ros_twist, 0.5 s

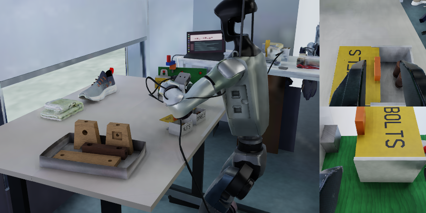R 414 -292 68, 98 -21 -1, 1 0 100, 67. L 212 -37 92, -12 -87 -47, -99 13 1, 24. Camera -339 1240 549, 45 -83 -33, -88 -47 0

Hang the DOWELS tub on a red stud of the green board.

right_twist: {linear: {x: -0.092, y: 0.054, z: -0.003}, angular: {x: 0.33, y: 0.39, z: 0.28}}
right_gripper: {position: 0.068}
left_twist: {linear: {x: 0.000, y: 0.000, z: 0.000}, angular: {x: 0.00, y: 0.00, z: 0.00}}
left_gripper: {position: 0.024}
